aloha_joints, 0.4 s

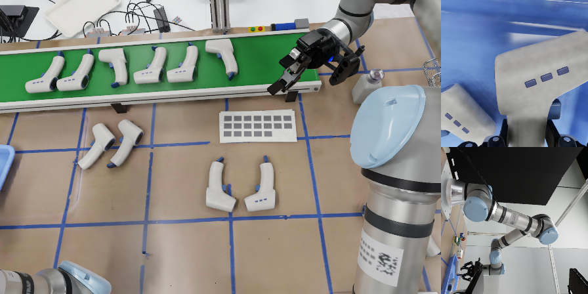R joints 84 -37 46 1 -48 78, 546 -114 318, -65 75 14, 2 -16 99, 88. L joints -24 -109 -118 -34 92 158, 333 821 55, 3 15 -99, -100 4 -2, 40. Camera 178 -13 815, 40 4 -91, -3 -100 -5
[-0.413, -1.903, -2.063, -0.585, 1.601, 2.762, 0.46, 1.471, -0.653, 0.805, 0.020, -0.836, 1.355, 1.00]

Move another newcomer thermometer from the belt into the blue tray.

[-0.407, -1.972, -2.083, -0.505, 1.587, 2.769, 0.06, 1.471, -0.653, 0.805, 0.020, -0.836, 1.355, 1.00]
